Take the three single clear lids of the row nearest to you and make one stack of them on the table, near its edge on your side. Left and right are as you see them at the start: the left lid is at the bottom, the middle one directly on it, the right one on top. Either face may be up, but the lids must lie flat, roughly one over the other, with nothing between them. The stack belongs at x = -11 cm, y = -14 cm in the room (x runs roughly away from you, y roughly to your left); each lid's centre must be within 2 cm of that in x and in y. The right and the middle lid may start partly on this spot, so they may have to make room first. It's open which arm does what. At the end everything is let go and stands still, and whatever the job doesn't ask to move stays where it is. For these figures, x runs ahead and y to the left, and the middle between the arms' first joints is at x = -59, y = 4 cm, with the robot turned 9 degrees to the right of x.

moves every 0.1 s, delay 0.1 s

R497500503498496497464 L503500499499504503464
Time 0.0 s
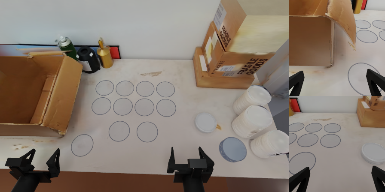C561 R536644280501532595600498500089e531638121 L413651278502537593600497499089e415637120

R492499506496492495464 L502502496497507506464
R489499511494488491478 L504503495496512509478
R488497514494486490500 L504501494495514511500
R487497515493484489500 L505501494495515512500
R489498515493484488500 L505501495495515512500
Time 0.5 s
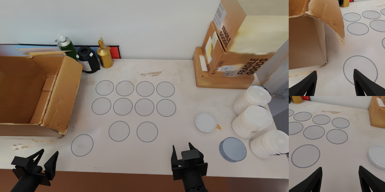C561 R532645283488543589597488519053e545639128 L417651276514543589598509480052e402636121

R489498515493484488500 L507502495495516511500
R489499515493484488500 L506501496495516512500
R490500515493484488500 L505500497495515513500
R491501515493484488500 L506500498496515512500
R492501515493485488500 L506500499496516512500
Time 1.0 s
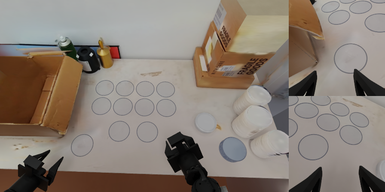C561 R526648290474559576585476547053e568636146 L423653274529554579585523453052e380632128

R493501515493485488500 L504501499495515512500
R493502515493485488500 L504500500496515512500
R494502515493485487500 L504500502496515512500
R495503515494485487500 L505501502496516512500
R494503515493484488500 L503500505496515513500
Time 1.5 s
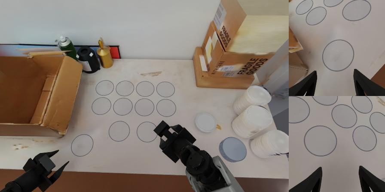C561 R519652295468576557562471573053e586628170 L429654272540567562560532427052e359626144

R496505515492484487500 L501501506496515513500
R496506517492484487500e518474554 L502501508497515512500
R495507517492482486500e514474556 L500500510497514512500
R494509517491481485500e510474557 L500500510497514512500
R495510516490480484500e506473558 L500499512497515512500
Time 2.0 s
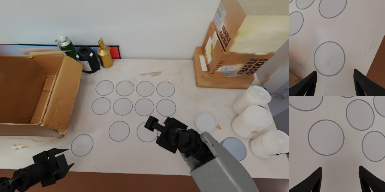C561 R517656299470586542543473586053e593620187 L433656273541578547534534413052e347620161

R495511517490479484500e501473560 L499499514497515512500
R495512517489478483500e496474560 L499500515497516512500
R496513518488478482500e491475560 L500500515496517513500e497492543
R496514518488477482500e486477559 L500500515496517513500e500493543
R495514518488477482500e481479558 L501500517497517513500e502493544
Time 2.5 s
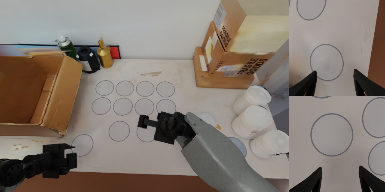C561 R515662302478595523517481597053e592613204 L435658276536588531505531405052e343615180

R492515516488476482500e477482555 L502500516496517513500e504493543
R492515515488476483500e474484552 L501501516496518513500e506493543
R494514513489478484500e474485547 L502502516496518513500e509494542
R495512512491481486500e476486540 L503502516496517512500e511495540
R495508509495488491500e483490526 L503503515496517512500e512496536
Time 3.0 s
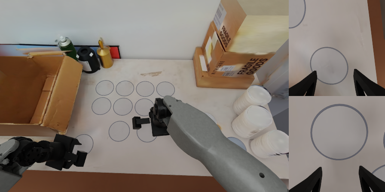C561 R513671305497600500482500598053e586607221 L437662279524596514472521406052e346613197

R495505507499495496500 L502502515497516511500
R497505501 L502502514497515510500
R501508498 L501504511497515510500
R500506497 L501506508497514510500
R500504497 L501505507497512509500
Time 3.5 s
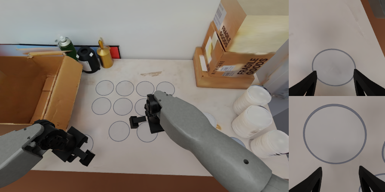C561 R512672308500600499478501598053e582605227 L438665283506600501442505419053e352611212

R500502498e503494503 L500503506498509506500e504490520
R500502498e504493504 L499503506499505504500e499488516
R500500498 L496502506499503503500
R503496502 L494502507500502502500
R502499500 L497504503
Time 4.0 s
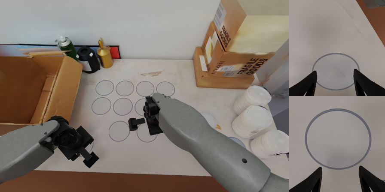C561 R512673308500600499477501597053e582605227 L439668285500600498435499424053e355608218

R500502498 L498504502e497493506
R499502498 L498503501e497493506
R499501498 L497499503
L496495506
L496499502
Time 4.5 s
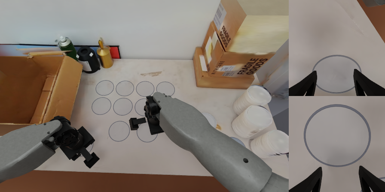C561 R512673307500600498477502597053e582604227 L440669284500600498433498426053e354607219

L497500501
L497500500
L497500500
hold
hold
hold
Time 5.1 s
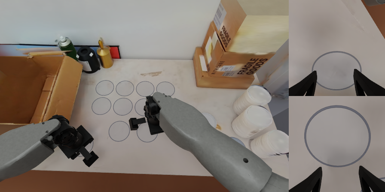C561 R512673307500600498477502597053e582604227 L439669285500600498434499425053e354607219

hold
R501502500500500500535 L501502499500500501535
R501503500500500500535 L502505498500500501535
R502504499500500500522 L504506497500501500522
R502505499 L504506497
R502505499 L504507496e499495505
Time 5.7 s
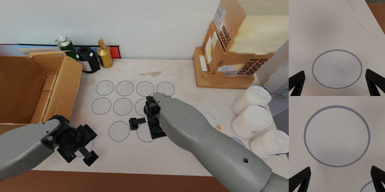C561 R512673307500600499477501597087e583604227 L438669285499600499434499425087e354607219

R502506498 L504507495e498494506
R502506498 L502506496
R502506498e502497501 L501502502
R502506498e503496501 L502502502
R503505499 L503506498
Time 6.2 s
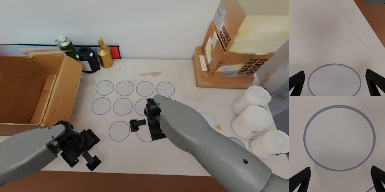C561 R512677305500600497476503597087e583604227 L440673282499600498433498425087e354606220

R503502503 L503507497
R502501502 L503506497e500496505
R501504501 L503506498e500495506
R501506501 L501507498
R501507501 L501503503
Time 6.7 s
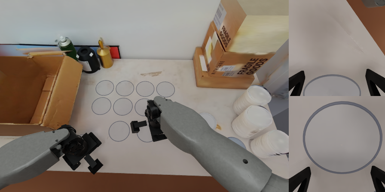C561 R514678306501600499477501597087e583604227 L441677280499600498433498425087e354606221

R499507499 L500506502
R499508499 L500507501
R500500500 L500500500
L500500500500500500500
hold
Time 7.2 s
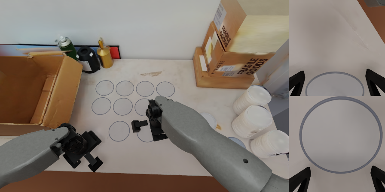C561 R514678306500600498478502597087e583604227 L441677282499600499434498425087e354606221

L502501499
R494501499 L497500503
R489501497 L493502507
R485501496 L489503509
R482501495 L487503510
R484501495 L487501509
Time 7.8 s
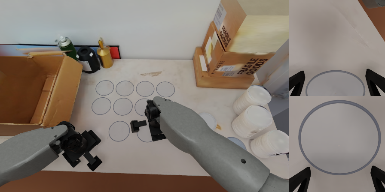C561 R511678306501600499478501598087e582605227 L440677283501600497433498426087e354605221

R486502495 L487500509
R489501496 L488499507
R489501496 L491501506
R489503496 L493504505
R488502495 L493505505
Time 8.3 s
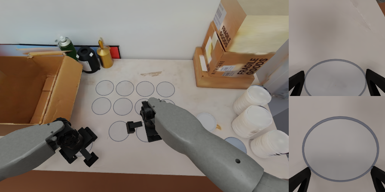C561 R508678305501600499478501598087e580606228 L436677286500600497433498426087e353604221

R488501495 L492504507
R489500495 L492503507
R492500496499499501493 L493501505501499501493
R494501497499499501493 L494499504501499501493
R496502498499499501495 L495499502501499501495
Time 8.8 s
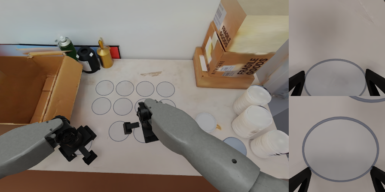C561 R506678305501600499478501598085e579606228 L435677287500600497433498425086e353604221

R497501499 L497500501500500500495
R496501498 L499500501500500500495
R497501498499500500506 L500500500500500500505
R497501498 L500502500
R497501499 L500503500
R497501499 L500504500e499496503
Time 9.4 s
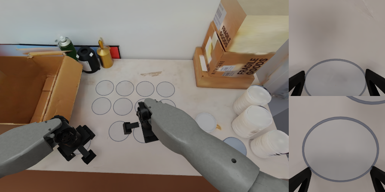C561 R506678304501600498478502598085e579606229 L434677287499600498434498425086e352603221

R500500500 L500500500
L500500500
hold
hold
hold
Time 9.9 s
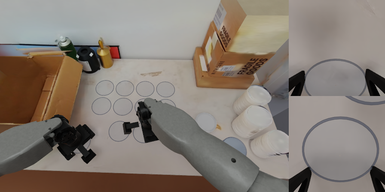C561 R505678304500600498478502597085e579606229 L434677288499600499434498425086e352602222

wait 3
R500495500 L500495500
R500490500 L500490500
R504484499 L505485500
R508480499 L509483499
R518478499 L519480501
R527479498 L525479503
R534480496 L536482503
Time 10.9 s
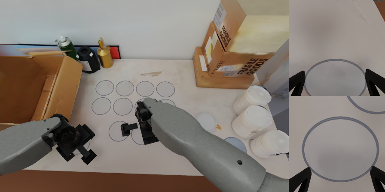C561 R507671301499600497475503597085e584603227 L438671287498600497435497424086e353601225

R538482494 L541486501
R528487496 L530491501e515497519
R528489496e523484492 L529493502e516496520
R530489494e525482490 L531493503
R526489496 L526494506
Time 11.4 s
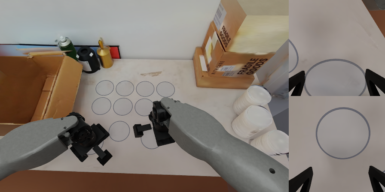C561 R518667295499600496476504597081e593598223 L452667286499600497435497424086e361602232

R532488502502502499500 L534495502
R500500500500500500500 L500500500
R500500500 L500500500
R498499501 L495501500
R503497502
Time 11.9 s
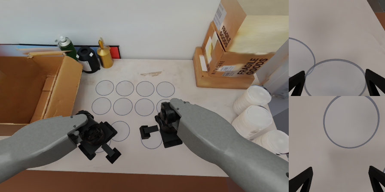C561 R521665295499600496475503597081e597595221 L457666287499600498434498424086e365603234

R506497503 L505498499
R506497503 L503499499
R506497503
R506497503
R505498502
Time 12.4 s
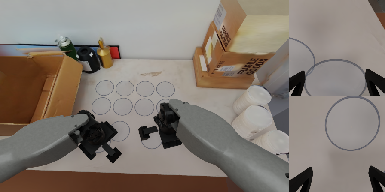C561 R522665295499600496475503597081e597596221 L459666287500600498434498425086e366603234

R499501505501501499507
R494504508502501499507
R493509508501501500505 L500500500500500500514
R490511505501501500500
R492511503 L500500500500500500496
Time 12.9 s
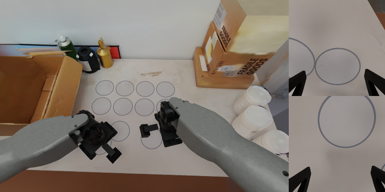C561 R522667299500600498477502597087e596596222 L459666287500600498434498425088e366603234

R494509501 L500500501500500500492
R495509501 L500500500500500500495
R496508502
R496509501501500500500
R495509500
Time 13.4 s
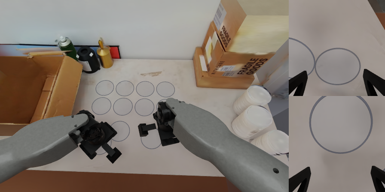C561 R521670300500600499478501598087e594598222 L459666287500600498434498425080e366603234

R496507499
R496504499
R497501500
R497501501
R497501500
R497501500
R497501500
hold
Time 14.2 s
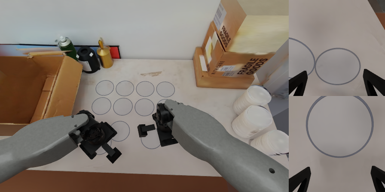C561 R520672300500600499478501598087e593599222 L459666287500600498434498425080e366603234

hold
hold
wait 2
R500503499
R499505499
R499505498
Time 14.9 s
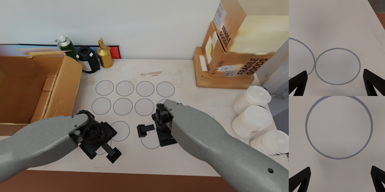C561 R520673300500600499478501598087e592599222 L459666287500600498434498425080e366603234

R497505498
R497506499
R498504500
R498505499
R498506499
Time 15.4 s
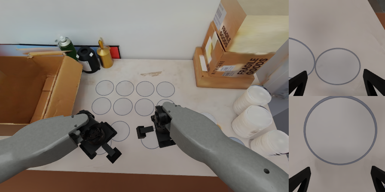C561 R519675299500600499478501598087e591601222 L459666287500600498434498425080e366603234

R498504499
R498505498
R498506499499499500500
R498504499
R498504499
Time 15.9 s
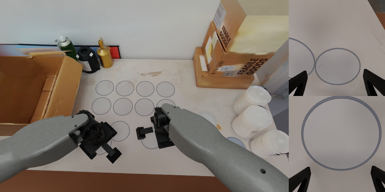C561 R519678299501600498478502598087e591601222 L459666287500600498434498425080e366603234

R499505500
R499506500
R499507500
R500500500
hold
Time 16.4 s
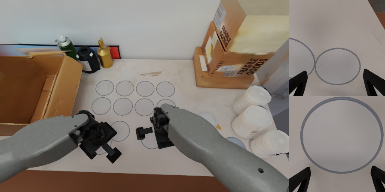C561 R519678299501600498478502598087e590602222 L459666287500600498434498425080e366603234

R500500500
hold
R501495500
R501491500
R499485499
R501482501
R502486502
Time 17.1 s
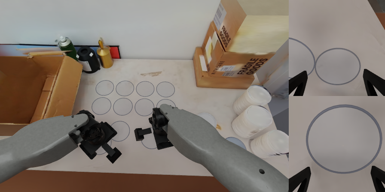C561 R517675298500600498476502597087e591601223 L459666287500600498434498425080e366603234

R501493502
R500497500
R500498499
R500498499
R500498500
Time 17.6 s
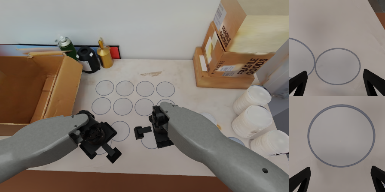C561 R517674299500600499477501597087e591600223 L459666287500600498434498425080e366603234

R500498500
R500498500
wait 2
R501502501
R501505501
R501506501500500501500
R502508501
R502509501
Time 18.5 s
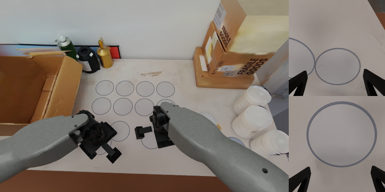C561 R518675299500600498478502597087e591600223 L459666287500600498434498425080e366603234

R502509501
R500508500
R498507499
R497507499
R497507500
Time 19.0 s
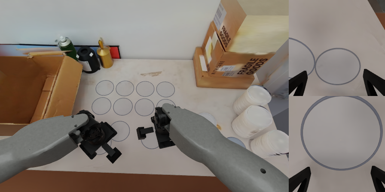C561 R519678299500600498478502598087e591601222 L459666287500600498434498425080e366603234

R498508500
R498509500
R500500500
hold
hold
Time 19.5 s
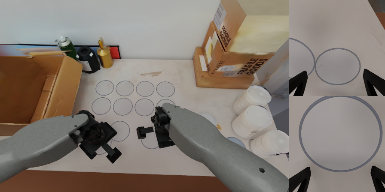C561 R519678300500600498478502598087e590602222 L459666287500600498434498425080e366603234

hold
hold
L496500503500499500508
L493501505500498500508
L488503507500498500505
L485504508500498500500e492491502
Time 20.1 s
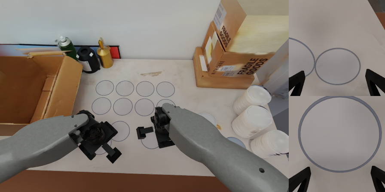C561 R519678300500600498478502598087e590602222 L458666288499600498434498425087e365602234

L482504510500497501500e490489502
L480503513500497501500
L482503513500497500500
L484505511500497500500
L488505506
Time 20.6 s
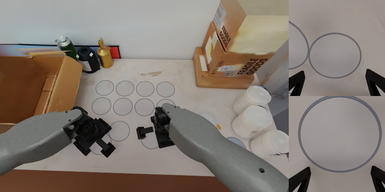C561 R519678300500600498478502598087e590602222 L450669293499600498438498421087e362600234

L491505505
L493504505500499500500e496494502
L492505505e496494502
L490503506500498500500
L492504505
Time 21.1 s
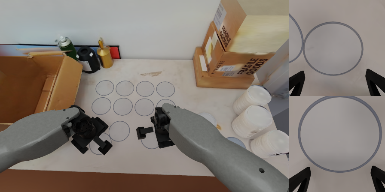C561 R519678300500600498478501598087e590602222 L447671294499600498439498420087e361599234

L493504504
L494504503500499500500
L495504503
L496502502
L497501501
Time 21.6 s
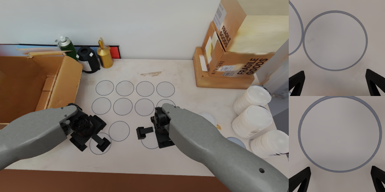C561 R519678300500600499478501598087e590602222 L446671296499600499440498420087e360598234

L498501500
hold
hold
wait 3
L499503501
L498506501500499500500
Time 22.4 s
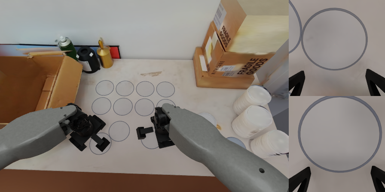C561 R519678300500600499478501598087e590602222 L445672296499600499441498420087e360598234

L499505500
L499505500
L499505501
L499504501
L500505500
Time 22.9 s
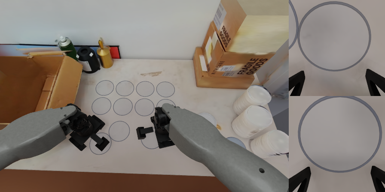C561 R519678300500600499478501598087e590602222 L444674297499600498442498419087e360599233

L500506500
L499505500
L501505499
L501506500
L502507500
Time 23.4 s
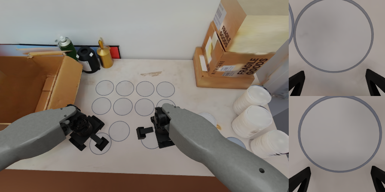C561 R519678300500600499478501598087e590602222 L443676297500600499442499419087e360600233

L502507499
L502506499
L502507499
L500500500
hold
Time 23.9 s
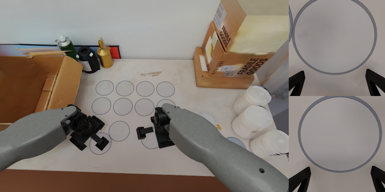C561 R519678300500600499478501598087e590602222 L443677298500600498442498419087e361600233

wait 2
R495500499 L506501496
R490500497499500500500 L511501493
R487500496 L513501491
R483499496 L515503489
R484499496 L512504490
R484499495 L510503491
R485498495 L510502490
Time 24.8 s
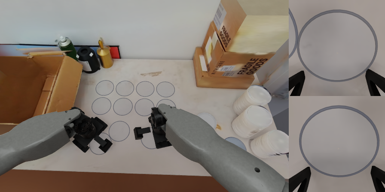C561 R516678299501600498479502598087e589602223 L446677296499600500443500418087e362601233

R486499496 L511502489
R488501497 L510504490
R489500497 L509503491
R488501497 L509502490
R488501497 L508502490
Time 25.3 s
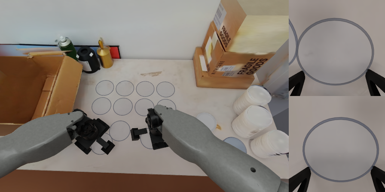C561 R513678298501600498479502598087e587603224 L449677294499600500442500418087e363602233

R489500497500499500493 L506504491498502500493
R487499496499499501493e494504502 L503504494498501500493
R491498497499500501495 L502504495499500500495
R494499498499500501495 L503503494499501500495
R497499499500500500495 L503503494499501500495
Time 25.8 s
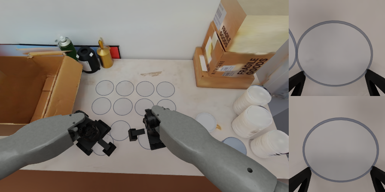C561 R511678298501600498479502598086e587604224 L450677293499600500441500419086e363602233

R497499499500500500505 L502504495499500500505
R497499499 L502503495
R497499500 L502502495
R498499500 L502502495
R500500500 L500500500500500500500
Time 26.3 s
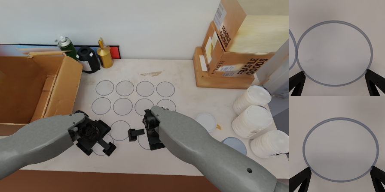C561 R511678297501600498479502598086e586604224 L450677293499600500441500419086e363602233

R500500500
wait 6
R500496500 L500497499
R500492500 L500493499
R506492499 L503489500
R512494501 L506487503
R520496500 L510489504
